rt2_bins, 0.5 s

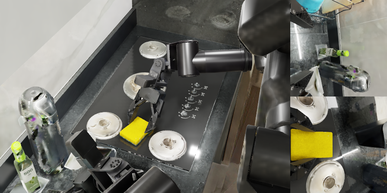R 428 -189 25, 18 57 -80, 96 -29 1, 69. L 479 212 238, 80 -16 -58, -19 -98 0, 103. Camera 101 632 1019, 25 -68 -69, -94 -34 0

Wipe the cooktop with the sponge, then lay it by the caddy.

0 147 96 162 128 129 96 112 128 128 128 128 128 128 0
